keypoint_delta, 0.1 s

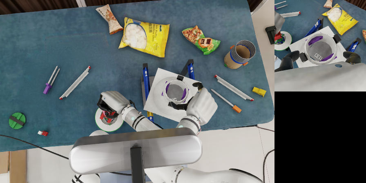R 156 778 167, -41 77 49, 76 0 65, 91, tips -2 78 138, -10 158 146, -18 69 92, -34 75 80, -50 77 69. L -128 947 140, -43 86 -26, -42 7 91, 43, tips 0 93 124, 17 131 147, 21 69 88, 37 74 78, 53 78 69. Camera 1119, 0 97 23, 100 0 0

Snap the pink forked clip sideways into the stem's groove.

R500500500496500497504500503i500500500 L500500498506499490495501512t500501499m500500500
